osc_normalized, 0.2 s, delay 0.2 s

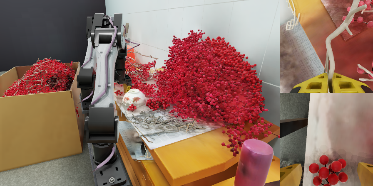R 154 216 18, -2 16 -99, 99 15 0, 65. L 303 616 146, 57 -13 -81, -46 -87 -18, 3. Camera -50 -642 368, 32 87 -37, 94 -35 -1

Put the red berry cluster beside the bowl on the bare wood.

[0.000, 0.000, 0.000, 0.000, 0.000, 0.000, -0.40, 0.004, 0.002, 0.001, 0.000, 0.000, 0.000, 1.00]
